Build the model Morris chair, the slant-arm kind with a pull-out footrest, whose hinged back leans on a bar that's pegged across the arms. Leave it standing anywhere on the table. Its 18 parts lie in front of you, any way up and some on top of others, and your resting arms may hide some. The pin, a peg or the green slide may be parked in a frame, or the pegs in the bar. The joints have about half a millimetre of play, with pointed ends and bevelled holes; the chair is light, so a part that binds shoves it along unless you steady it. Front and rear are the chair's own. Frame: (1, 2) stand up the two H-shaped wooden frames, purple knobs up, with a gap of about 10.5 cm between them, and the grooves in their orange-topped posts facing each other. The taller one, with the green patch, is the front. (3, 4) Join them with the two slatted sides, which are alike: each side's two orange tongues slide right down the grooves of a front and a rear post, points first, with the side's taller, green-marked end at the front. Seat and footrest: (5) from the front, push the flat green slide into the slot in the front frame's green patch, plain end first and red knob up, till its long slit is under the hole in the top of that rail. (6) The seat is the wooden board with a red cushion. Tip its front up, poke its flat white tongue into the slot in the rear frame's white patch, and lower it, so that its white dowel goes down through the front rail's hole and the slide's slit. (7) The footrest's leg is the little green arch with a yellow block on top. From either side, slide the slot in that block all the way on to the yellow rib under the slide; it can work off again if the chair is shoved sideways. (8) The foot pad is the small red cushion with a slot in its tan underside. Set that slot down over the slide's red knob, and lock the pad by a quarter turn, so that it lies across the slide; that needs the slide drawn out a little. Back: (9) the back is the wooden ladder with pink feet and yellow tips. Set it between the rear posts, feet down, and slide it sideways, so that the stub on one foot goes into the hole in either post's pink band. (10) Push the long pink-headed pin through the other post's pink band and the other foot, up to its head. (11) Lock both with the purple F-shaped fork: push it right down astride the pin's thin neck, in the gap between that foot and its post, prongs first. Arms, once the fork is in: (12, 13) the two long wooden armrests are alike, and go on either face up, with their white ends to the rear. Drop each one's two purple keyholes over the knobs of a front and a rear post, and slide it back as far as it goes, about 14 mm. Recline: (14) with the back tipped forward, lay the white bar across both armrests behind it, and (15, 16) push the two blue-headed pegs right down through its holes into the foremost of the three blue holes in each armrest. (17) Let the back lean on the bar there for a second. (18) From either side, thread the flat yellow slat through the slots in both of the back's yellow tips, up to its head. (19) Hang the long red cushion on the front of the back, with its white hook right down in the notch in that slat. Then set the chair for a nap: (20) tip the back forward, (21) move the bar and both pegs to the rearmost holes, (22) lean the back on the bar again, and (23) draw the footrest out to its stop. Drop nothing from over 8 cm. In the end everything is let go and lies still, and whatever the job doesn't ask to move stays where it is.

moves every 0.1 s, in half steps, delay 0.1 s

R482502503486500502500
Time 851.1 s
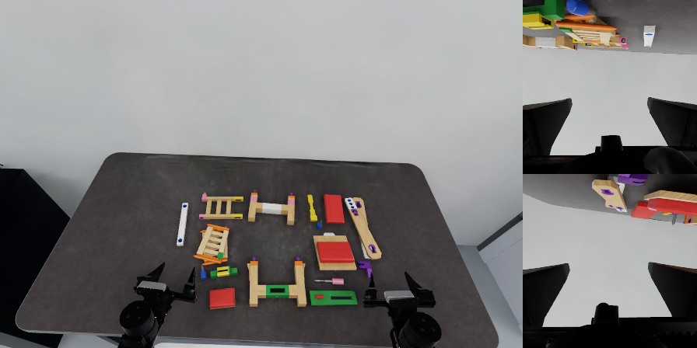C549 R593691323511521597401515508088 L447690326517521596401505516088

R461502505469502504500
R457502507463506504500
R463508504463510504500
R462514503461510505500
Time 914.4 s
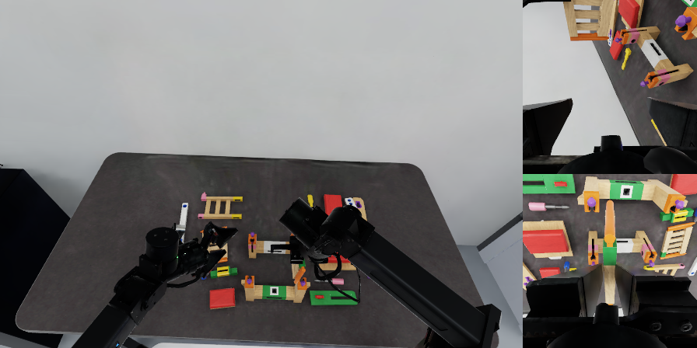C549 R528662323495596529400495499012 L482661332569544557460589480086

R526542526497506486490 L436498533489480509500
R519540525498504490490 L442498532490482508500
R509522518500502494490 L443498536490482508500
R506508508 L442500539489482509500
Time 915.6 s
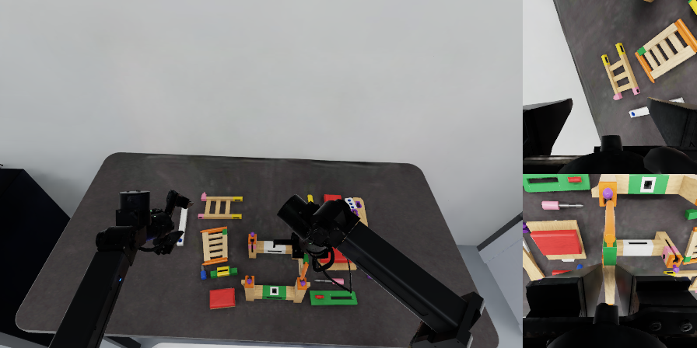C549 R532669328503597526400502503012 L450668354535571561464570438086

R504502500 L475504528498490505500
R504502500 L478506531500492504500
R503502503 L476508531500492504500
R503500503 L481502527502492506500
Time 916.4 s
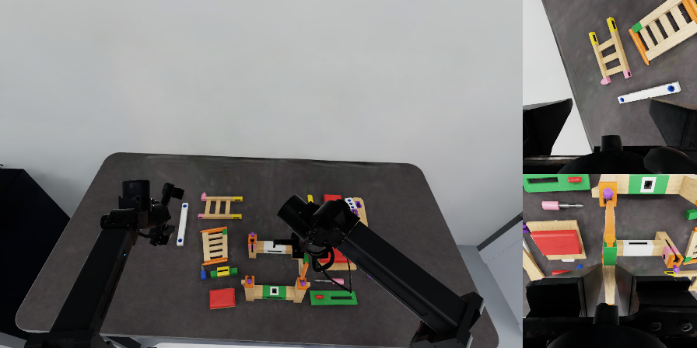C549 R532670328503597526400503503012 L443674362526577558468564430086

R503500503 L488498518502496504500
R503500501 L487496521503496503500
R504500500 L491494515
R504502500 L494492511
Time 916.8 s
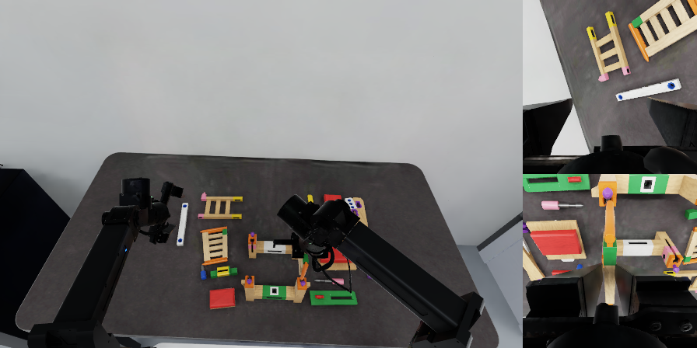C549 R532669328503597526400502503012 L442675363525578557469562428086

R504502500 L496490510
R505502502 L495490509
R505500502 L495488509
R505500502 L497490508
R505500502 L497490508
R504500500 L497490508
R504500500 L497488508
L497490508
L497490508
L497492508
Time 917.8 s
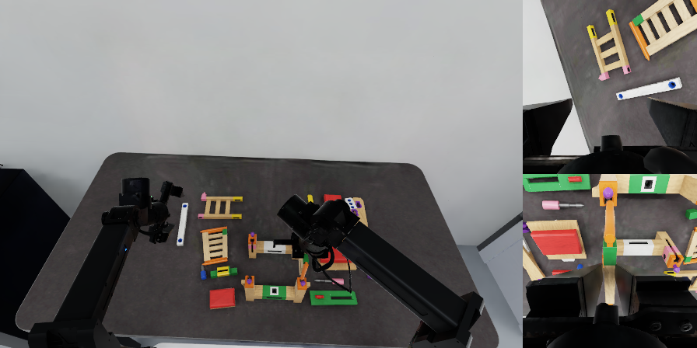C549 R532670328504596526400503503012 L441675364524578558469563428086

L498492505
L498494505
L498494505
L498494505
L498494505
L498494505
L497494503
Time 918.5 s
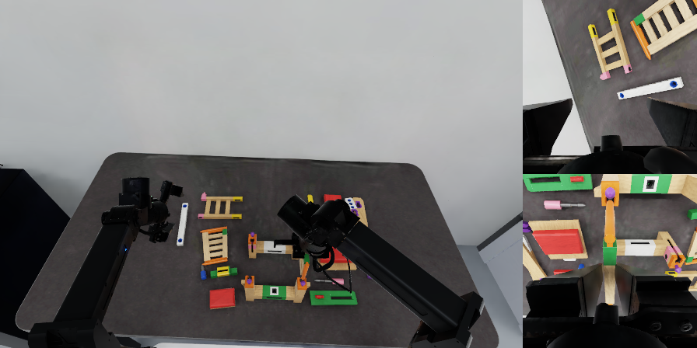C549 R532669328504596526400504504012 L441675364524578558469563429086

L499496503
hold
hold
R501506502503500501490
R500512504
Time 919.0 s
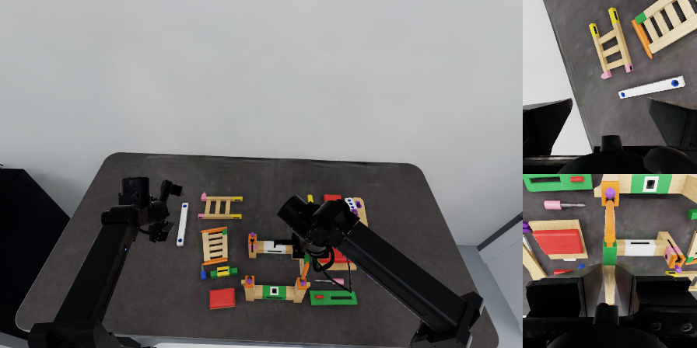C549 R533670328505596526400504504012 L441674365524577559469563429086

R500510504
R499508503
R499510503
R499510503
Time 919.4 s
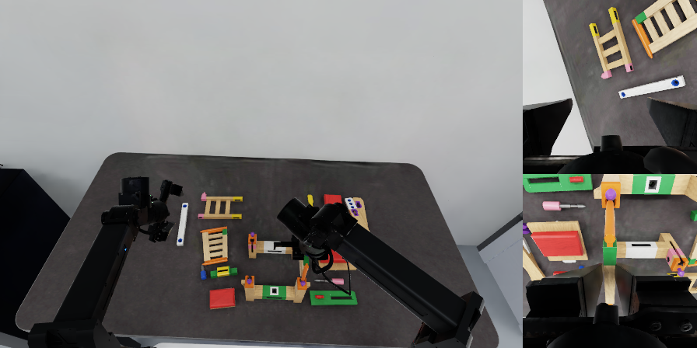C549 R533672328505596526400504504012 L441674365524577559469563429086

R499510503503502503490
R498510501
R498508501
R497510499
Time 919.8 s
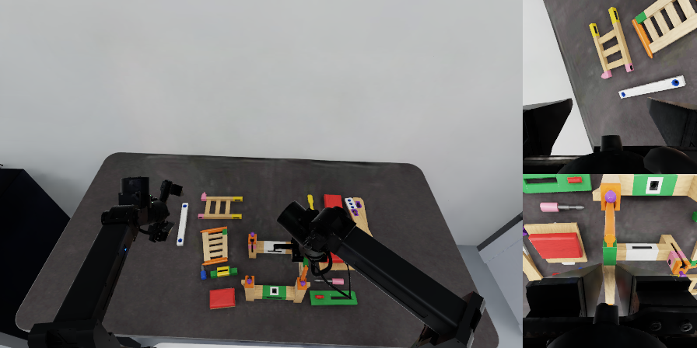C549 R533675328505596527400504504012 L441674365524577559469563429086

R500510500
R498508501
R498510501
R500512500
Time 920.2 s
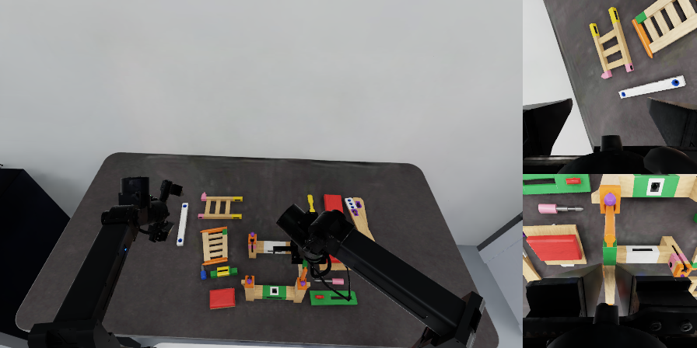C549 R533677328505596527400504504012 L441674365524577559469563429086

R500510500
R498510501
R498514501
R498512501
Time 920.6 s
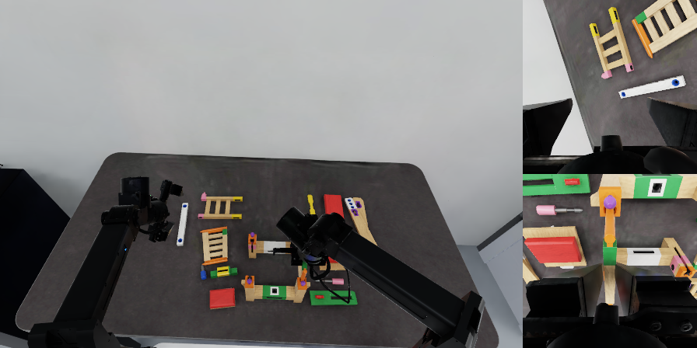C549 R533680328505596528400504504012 L441674365524577559469563429086

R498510501
R498510501
R498510501
R498512501
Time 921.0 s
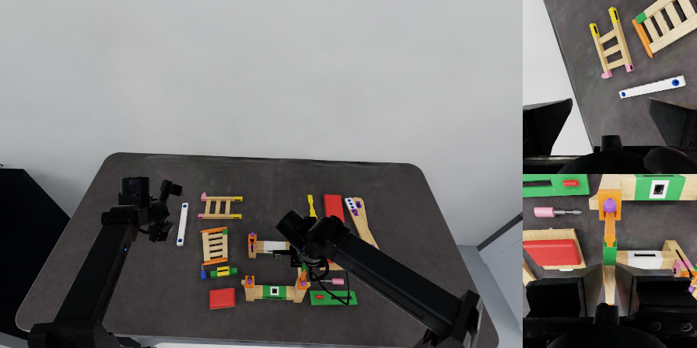C549 R533682328505596528400504504012 L441674365524577559469564429086

R498512501
R498510501
R498510501
R498512501
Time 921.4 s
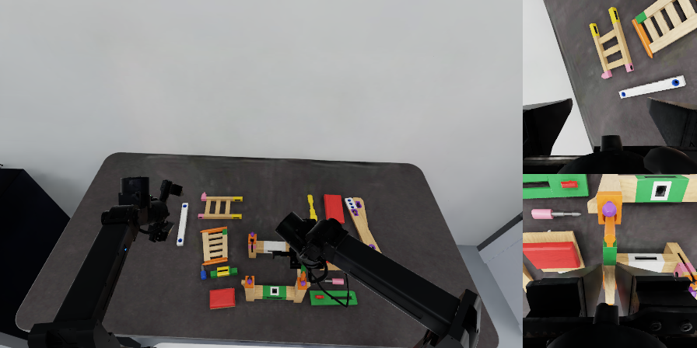C549 R533685328505596528400504504012 L441674365524577559469564429086

R498512501
R498512501
R498514501
R498512501
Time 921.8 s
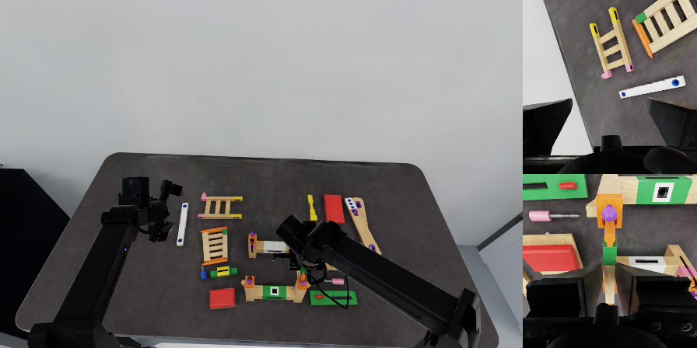C549 R533687328505596528400504504012 L441674365524577559469564429086

R498512501
R497512499
R497512499
R498512501
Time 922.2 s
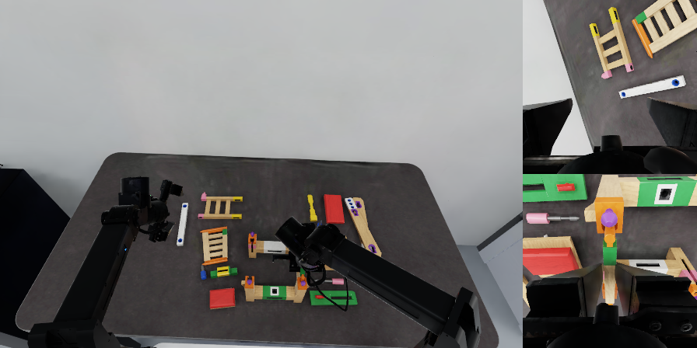C549 R533690328505596528400504504012 L441674365524577559469564429086

R497514499
R497514499
R497514499
R497514499
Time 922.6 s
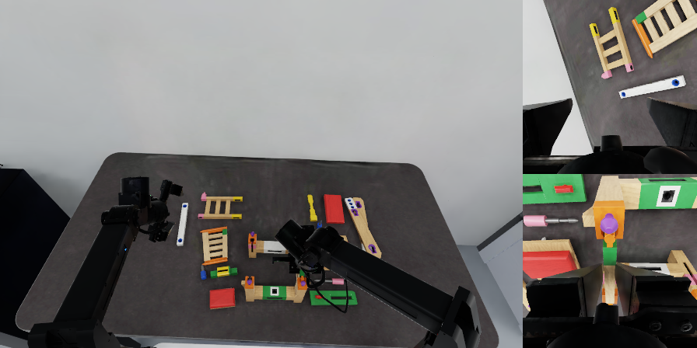C549 R533693328505596528400504504012 L441674365524577559469564429086

R497512499
R497514499
R497516499499498503490
R496514500
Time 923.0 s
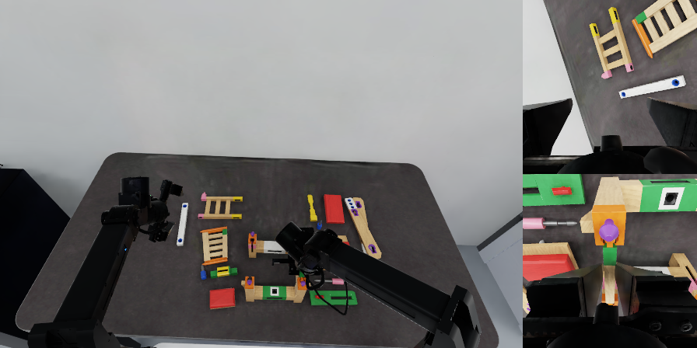C549 R533695328505596528400504505012 L441674365524577559469564429086

R496512500
R496516500
R496520500
R496524500
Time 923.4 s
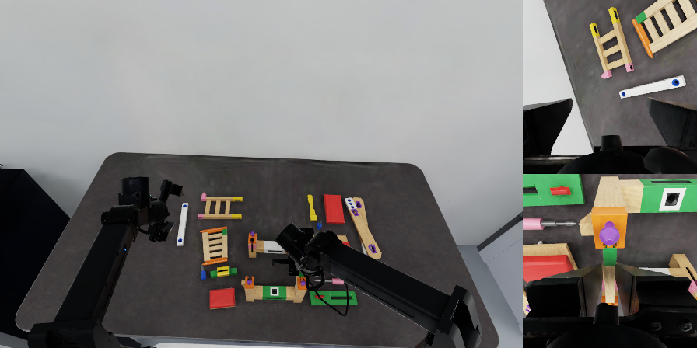C549 R533696328504596529400503504012 L441674365524577559469564429086

R500500500500500500490
hold
hold
R502504499
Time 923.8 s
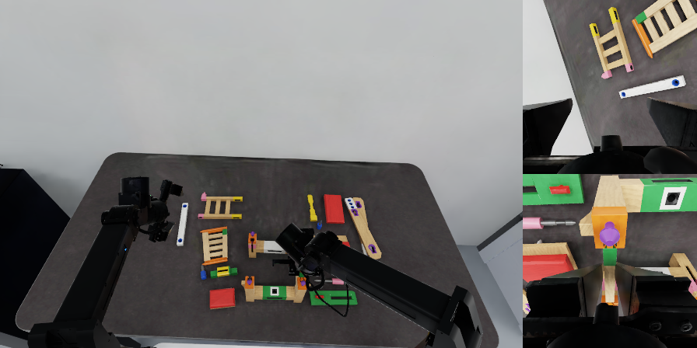C549 R533696328504595529400503504012 L441674365524577559469564429086

R502504499
R502504499500500500518
R500504500500500500518
R500502500500500500514
hold
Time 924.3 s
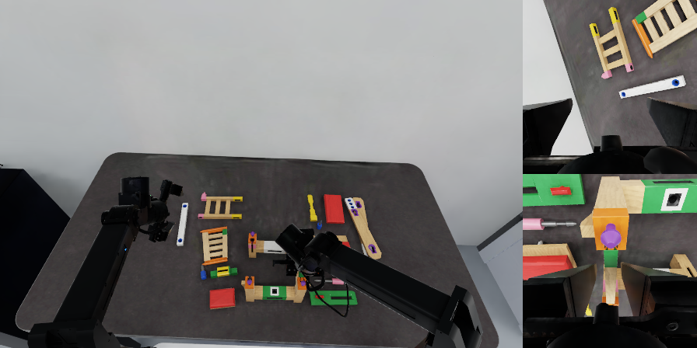C549 R533696328504596529400503504028 L441674365524577559469564429086

hold
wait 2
R500484496
R501468491498502501500
R503458490
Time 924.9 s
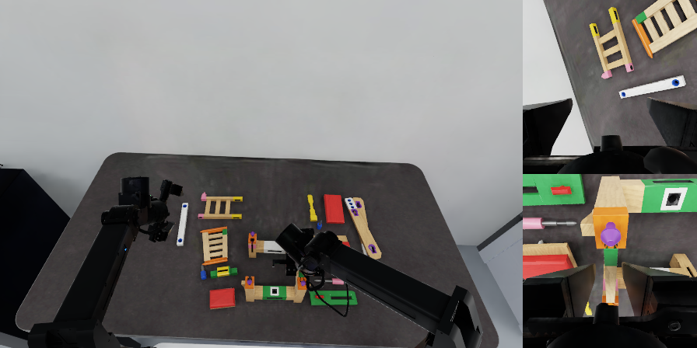C549 R533695328504596529400503504029 L441674365524577559469564429086

R504460488
R533476497500510500500 L507512495496508506500
R561490507503520501500 L515524489491516510500
R578498516504526500500 L520534485488520513500
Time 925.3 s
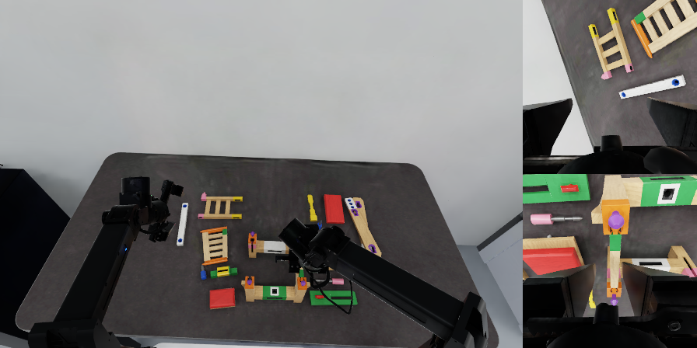C549 R536689328505595529400503508029 L442675364524578558466562430086

R576498517504526500500 L518536482486520514500
R574496517505526502500 L518536482488520513500
R574496517505528502500 L518536482488522513500
R574496517505526502500 L518536482488522513500
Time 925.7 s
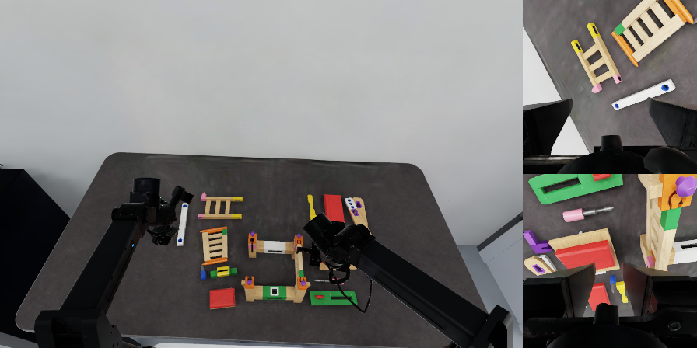C549 R552688331510595530403503525029 L446681362524584549452554431086

R574496517504526500500 L518538482486522514500
R573496515506526500500 L517538482486520514500
R545496510504516500500 L510524487490512508500
R545496510504516500500 L510522487490512508500
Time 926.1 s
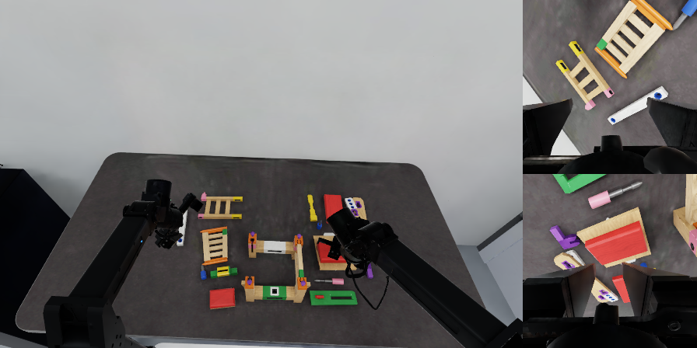C549 R566688334516594531409502541029 L450687360523589540439545435086

R559496513505520502500 L514528486489518511500
R575496515505526502500 L518536482488522513500
R544496508503514503500 L509524485491514510500
R542498509503514501500 L510522487491512510500
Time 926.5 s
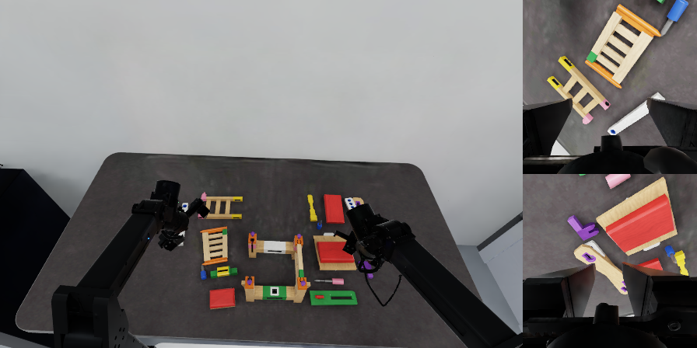C549 R578687337520593531416500554029 L453691358521592533430538440086

R555498512503518503500 L513530484489516511500
R571496516505524502500 L517536482487520512500
R542498509503512503500 L507524486490512508500
R541498509503512503500 L509522485491512510500
